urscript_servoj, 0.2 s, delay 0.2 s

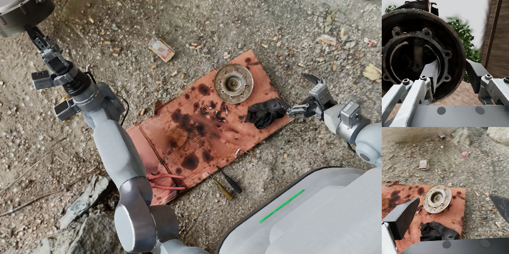R joints -114 74 29 123 11 -13 3, 308 -220 255, 82 10 -56, 12 -99 1, 101. L joints 20 -76 12 -27 -133 -4 79, 730 256 541, 65 -1 76, -76 2 65, 40. Camera 281 149 1283, 9 -7 -99, -58 -81 0
servoj([-1.9877, 1.2831, 0.4995, 2.1421, 0.1987, -0.2351, 0.0453]) # right
rq_move(0) # right
servoj([0.3552, -1.3292, 0.2164, -0.4679, -2.3257, -0.0633, 1.3722]) # left
rq_move(156) # left

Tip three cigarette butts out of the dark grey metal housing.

servoj([0.3518, -1.3281, 0.2174, -0.4694, -2.3159, -0.0587, 1.3769]) # left
rq_move(255) # left
